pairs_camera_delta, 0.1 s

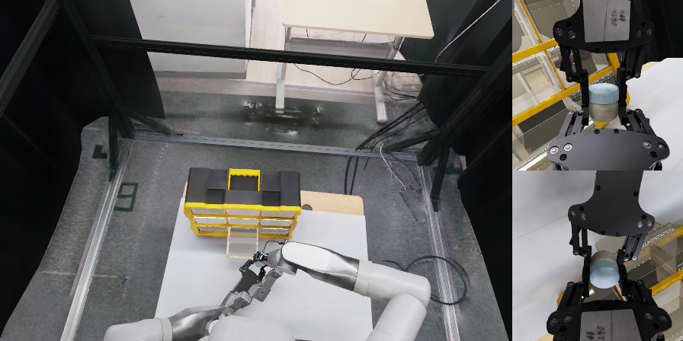R 22 323 1191, -31 30 90, -87 -48 -14, 33. L 11 335 1213, 58 -78 22, 79 61 5, 33. Camera 1346, 2 -49 -87

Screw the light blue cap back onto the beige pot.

R: position x=+0 y=+2 z=+2 rotation rx=-3.0 ry=+3.1 rz=+8.5 grip=-32 | L: position x=+1 y=+0 z=-1 rotation rx=+0.0 ry=+0.4 rz=+0.1 grip=-33
